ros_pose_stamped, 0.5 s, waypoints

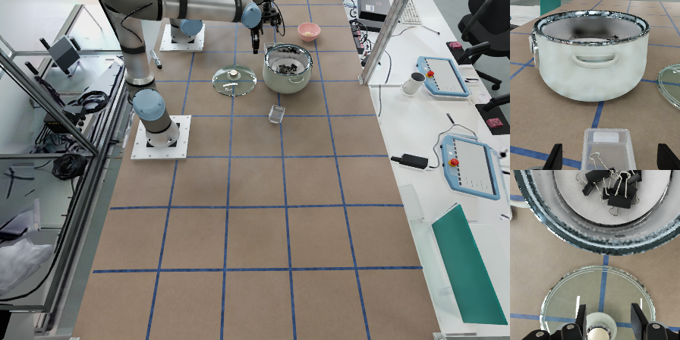R 429 5 194, 0 0 -100, 10 -100 0, 44. L 515 272 97, 19 -87 -45, -98 -22 0, 85. Camera 429 -1113 1015, 0 48 -88, 100 0 0
right_pose: {position: {x: 0.4289, y: 0.0049, z: 0.1937}, orientation: {x: 0.999, y: 0.049, z: 0.000, w: 0.000}}
right_gripper: {position: 0.0437}
left_pose: {position: {x: 0.5145, y: 0.2717, z: 0.0968}, orientation: {x: 0.665, y: -0.534, z: 0.407, w: 0.328}}
left_gripper: {position: 0.0846}

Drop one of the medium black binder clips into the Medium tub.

right_pose: {position: {x: 0.4288, y: 0.0048, z: 0.1935}, orientation: {x: 0.999, y: 0.049, z: 0.000, w: 0.001}}
left_pose: {position: {x: 0.5078, y: 0.2951, z: 0.0654}, orientation: {x: 0.663, y: -0.536, z: 0.406, w: 0.329}}
left_gripper: {position: 0.0877}
